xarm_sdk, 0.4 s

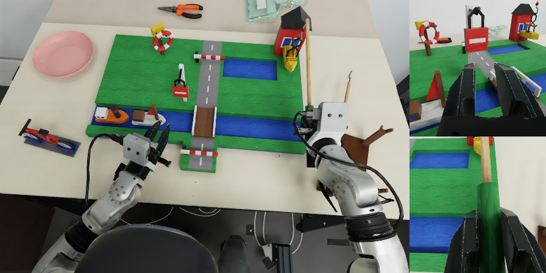R 393 -251 130, 90 6 -44, 6 -100 -1, 18. L 340 85 127, 94 -34 4, -34 -94 0, 17. Camera 79 -37 660, 42 4 -91, 9 -100 0
right.set_servo_cartesian([392.8, -250.9, 130.2, -178.6, -63.8, 2.2])
right.set_gripper_position(163)
left.set_servo_cartesian([339.6, 84.9, 127.0, -0.6, -87.7, 160.8])
left.set_gripper_position(160)

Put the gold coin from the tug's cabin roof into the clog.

right.set_servo_cartesian([384.4, -252.0, 105.0, -179.3, -64.1, 3.0])
right.set_gripper_position(0)
left.set_servo_cartesian([339.5, 84.7, 127.1, -0.5, -87.7, 160.7])
left.set_gripper_position(150)
